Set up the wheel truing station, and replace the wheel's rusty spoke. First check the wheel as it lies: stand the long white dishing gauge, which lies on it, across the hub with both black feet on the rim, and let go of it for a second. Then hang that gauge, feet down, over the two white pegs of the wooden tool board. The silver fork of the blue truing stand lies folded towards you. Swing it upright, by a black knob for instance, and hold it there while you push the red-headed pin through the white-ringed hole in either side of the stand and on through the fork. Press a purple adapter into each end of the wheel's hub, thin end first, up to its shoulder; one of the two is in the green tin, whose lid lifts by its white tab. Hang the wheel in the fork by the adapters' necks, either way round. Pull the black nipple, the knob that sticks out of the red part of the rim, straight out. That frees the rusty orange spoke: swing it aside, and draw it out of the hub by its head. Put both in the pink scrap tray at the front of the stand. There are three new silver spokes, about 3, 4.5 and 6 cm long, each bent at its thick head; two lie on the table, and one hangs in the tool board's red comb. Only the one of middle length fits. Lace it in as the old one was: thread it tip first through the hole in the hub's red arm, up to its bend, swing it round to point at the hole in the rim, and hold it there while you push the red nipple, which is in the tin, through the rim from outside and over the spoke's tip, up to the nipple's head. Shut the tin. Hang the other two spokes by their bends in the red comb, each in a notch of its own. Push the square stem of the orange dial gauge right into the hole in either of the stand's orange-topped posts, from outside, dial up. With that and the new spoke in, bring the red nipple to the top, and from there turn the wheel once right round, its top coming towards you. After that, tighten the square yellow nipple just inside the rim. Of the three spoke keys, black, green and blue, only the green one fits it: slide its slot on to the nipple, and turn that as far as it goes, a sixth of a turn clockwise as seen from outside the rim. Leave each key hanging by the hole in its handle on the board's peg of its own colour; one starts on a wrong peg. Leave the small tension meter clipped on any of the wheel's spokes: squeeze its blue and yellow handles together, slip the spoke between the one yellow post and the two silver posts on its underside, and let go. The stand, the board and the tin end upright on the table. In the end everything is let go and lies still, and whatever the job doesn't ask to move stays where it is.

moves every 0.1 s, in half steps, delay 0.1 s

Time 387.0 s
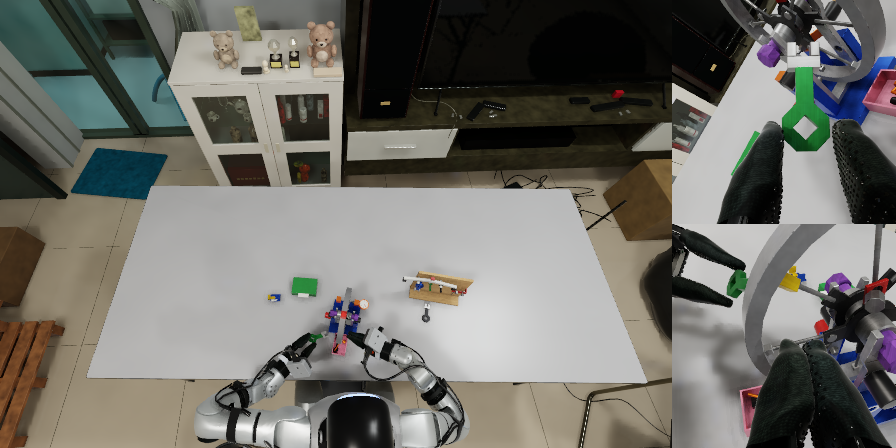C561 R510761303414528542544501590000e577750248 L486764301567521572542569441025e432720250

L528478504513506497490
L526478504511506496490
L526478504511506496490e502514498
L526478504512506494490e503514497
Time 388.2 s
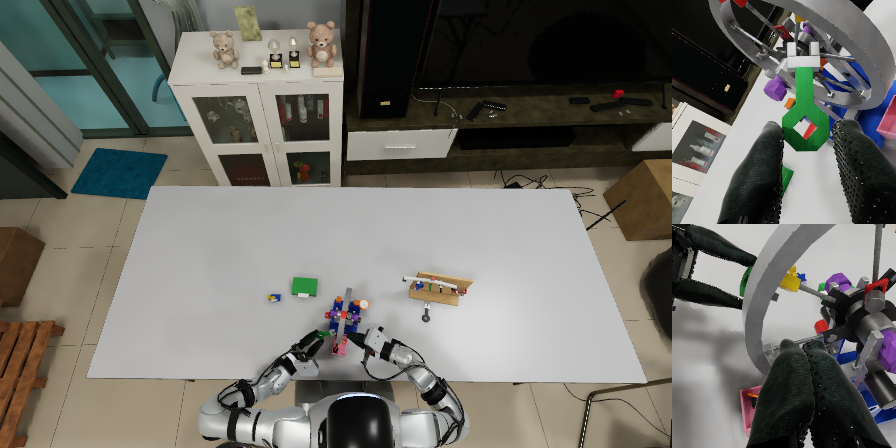C561 R510761303414528542544501590000e577750248 L491761303569513571540574447025e432724250

L504496499
L500498500
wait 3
L504496501
L509492504500502502490
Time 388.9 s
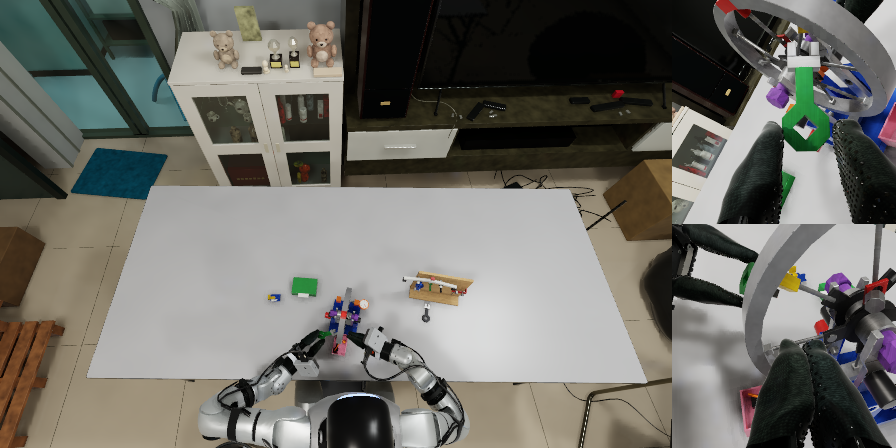C561 R510761303414528542544501590000e577750248 L492760303570512570540574447025e432724250

L507494504
hold
hold
hold
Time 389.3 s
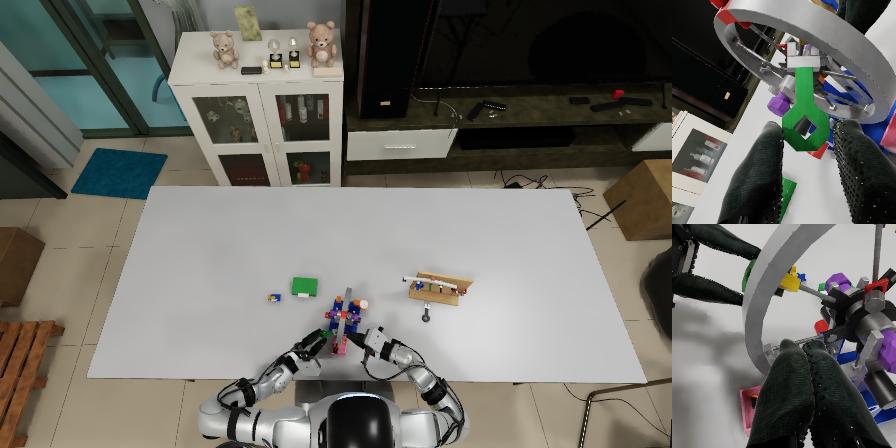C561 R510761303414528542544501590000e577750248 L493759303571512569539575446025e432724251

L502500502
L504498501
L506498501
L506498499
L506498501
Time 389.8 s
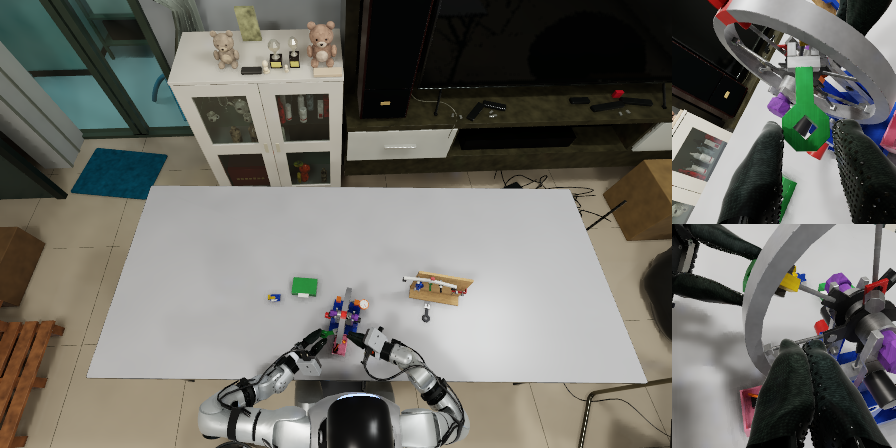C561 R510761303414528542544501590000e577750248 L494759303571513569539575446025e432724251

L506498499
L506498501
L506496501
L506496501
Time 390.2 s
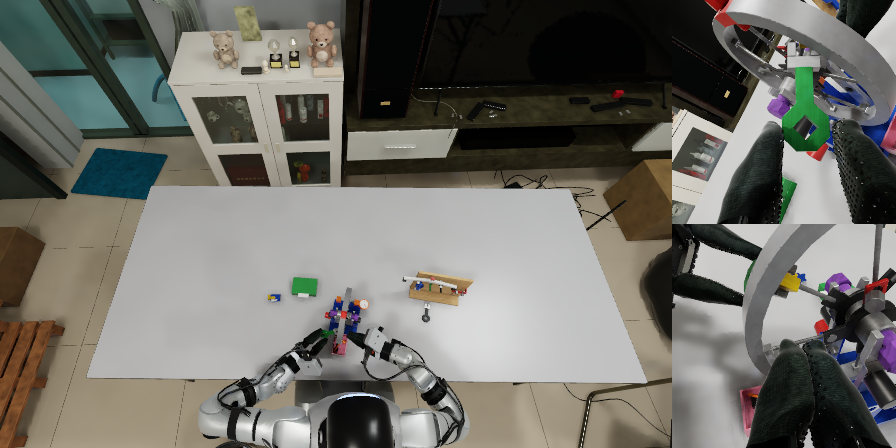C561 R510761303414528542544501590000e577750248 L494759303571513569539575446025e432724251

L506498499
L504498499
hold
hold
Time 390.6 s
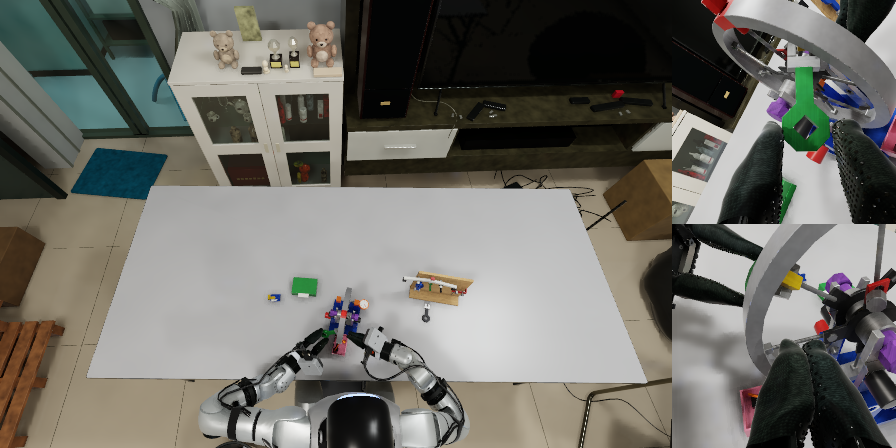C561 R510761303414528542544501590000e577750248 L495759303571513569539575446025e432724251

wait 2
L504498501
L508496500496500499490
L507492504498506508490
L503492505502512519490
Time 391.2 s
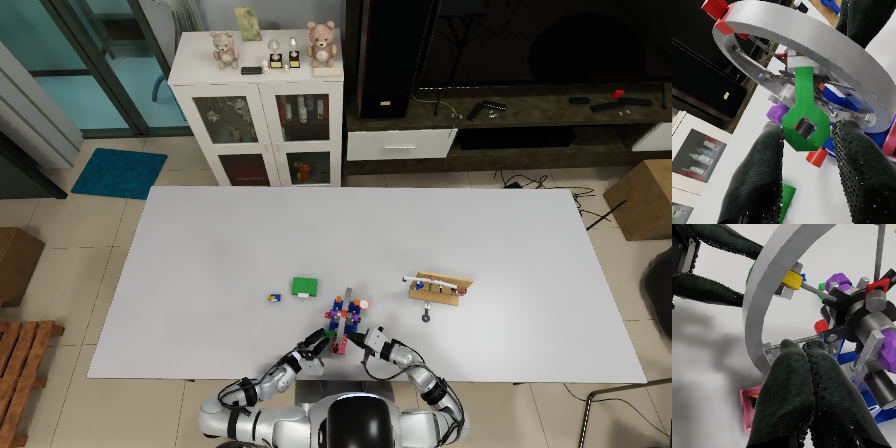C561 R510761303414528542544501590000e577750248 L496758303571513569538574445025e432724252

L496492507505516526490
L494492507506516528490
L496492507506518530490
L496492507506518530490
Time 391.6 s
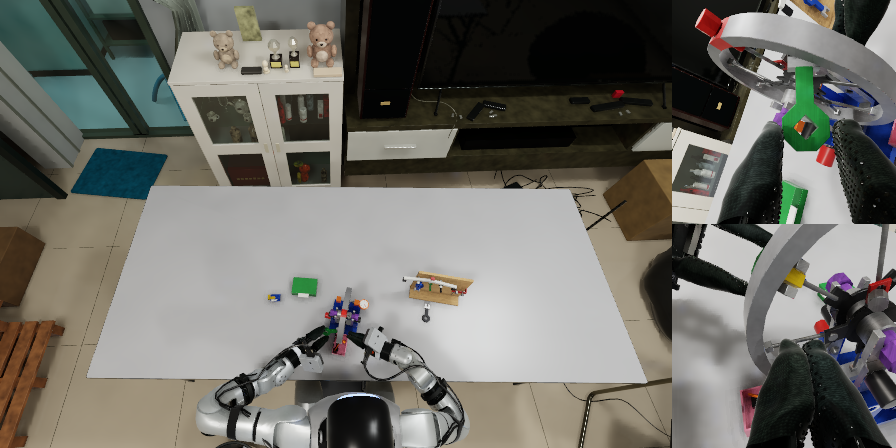C561 R510761303414528542544501590000e577750248 L496756305575522562523580444025e432720252

L496492507506518530490
L497492505506518528490
L498490508506518530490
L498490508506518530490
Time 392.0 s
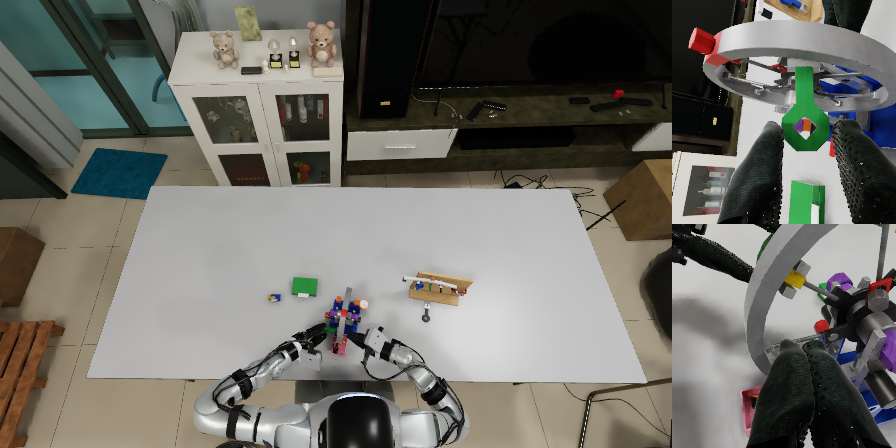C561 R510761303414528542544501590000e577750248 L495755306577533555502584446025e432715253

L498490508508518530490
L499490506508516528490
L500490508508516528490
L500490508506518530490
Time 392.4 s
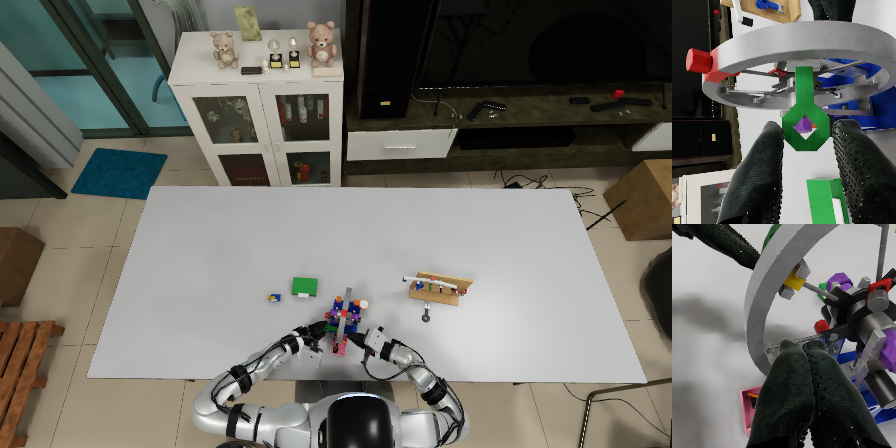C561 R510761303414528542544501590000e577750248 L496753307576544548482585450025e432713255

L500490510506518530490
L500490510506516528490
L502490511508516528490
L502490511508516528490
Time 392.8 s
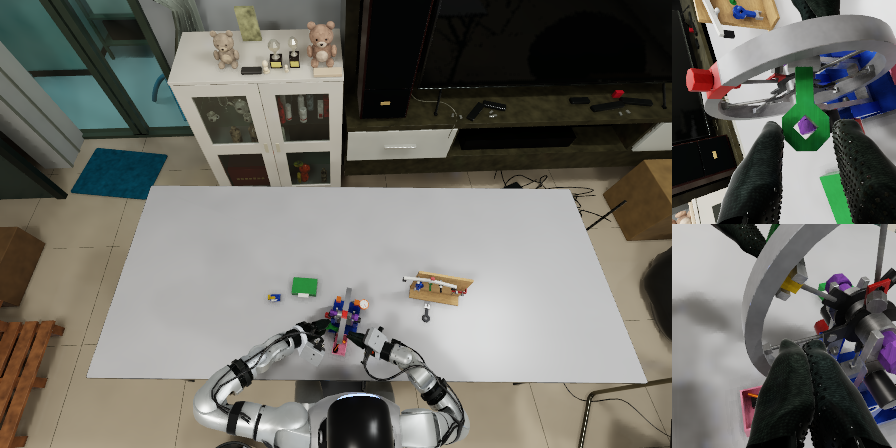C561 R510761303414528542544501590000e577750248 L497751307572556541462581456025e433711257

L502490511508516528490
L501490513508516528490
L499490512506514526490
L500492510505510522490
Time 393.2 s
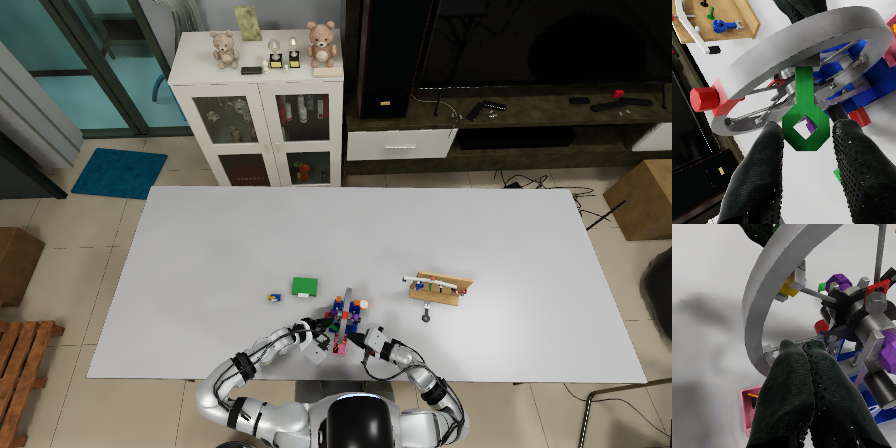C561 R510761303414528542544501590000e577750248 L498750308566566536444575465025e434711261

L500492510504508517490
L500492510504508517490
L498494510504504511490
L496494507
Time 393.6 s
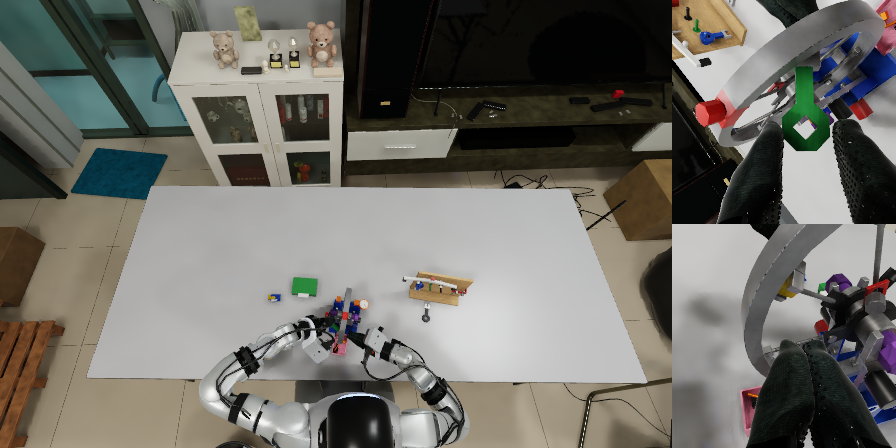C561 R510761303414528542544501590000e577750248 L499749308561572533434569470025e435710264

L496496507
L496496509
L496496509
L496496509
L496496507
L497496505
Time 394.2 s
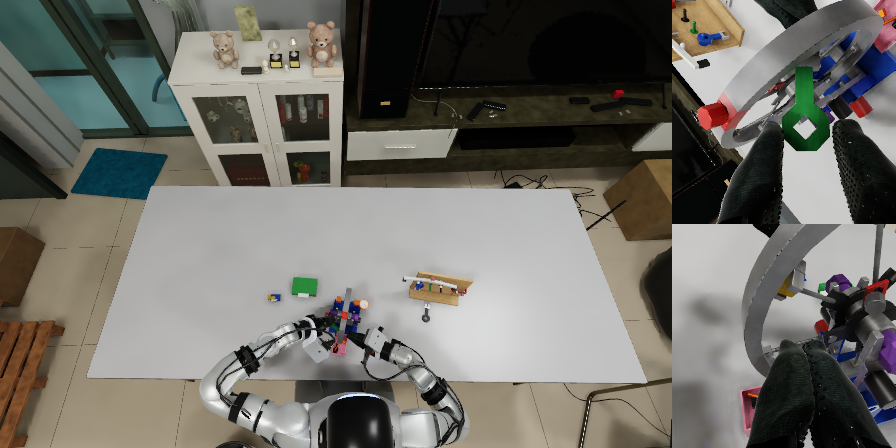C561 R510761303414528542544501590000e577750248 L499749308560573533433568471025e435710264

L497498503
L499498504
L499498504
hold
hold
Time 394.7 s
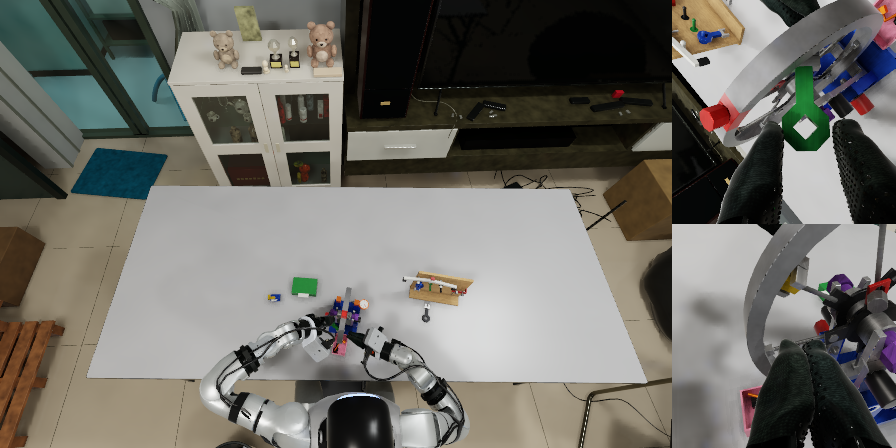C561 R510761303414528542544501590000e577750248 L498749309560573533433568471025e435710264

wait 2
L498502500499496494490
L497502497498494489490
L492502498499492487490
L488500499498494489490
L490496500497498493490
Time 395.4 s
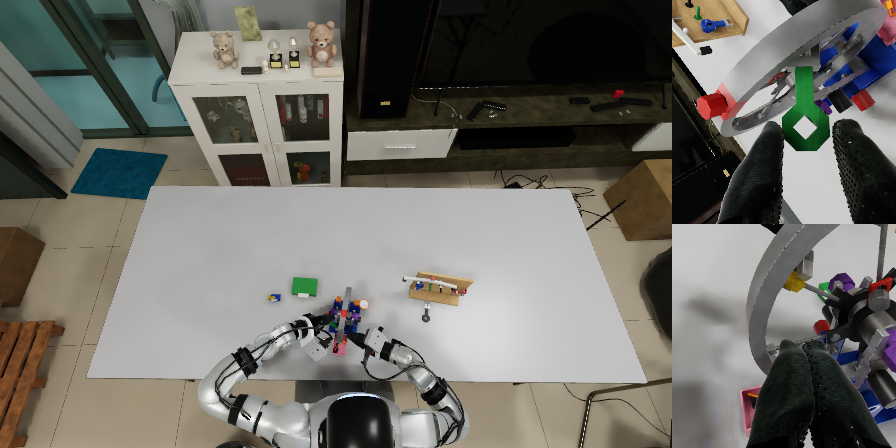C561 R510761303414528542544501590000e577750248 L497749310562570536438572468025e435710262

L489494502497500495490
L489496502
L489494502
L489494502
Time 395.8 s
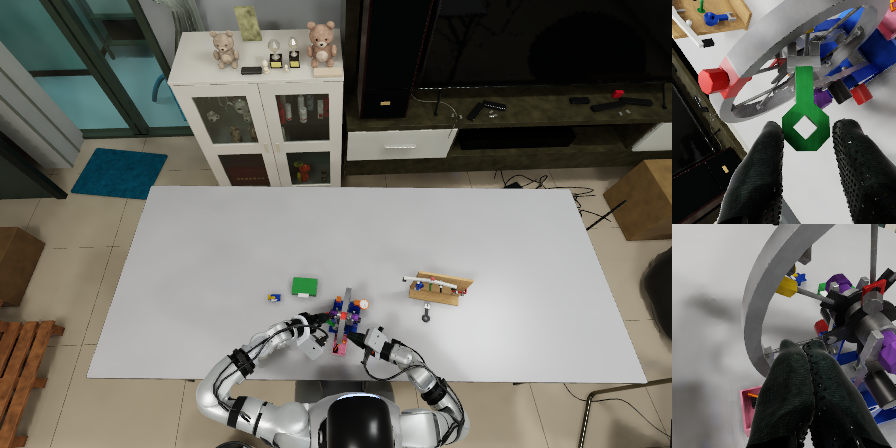C561 R510761303414528542544501590000e577750248 L495748311563569537439573467025e434710261

L489494504
L494496501
hold
hold
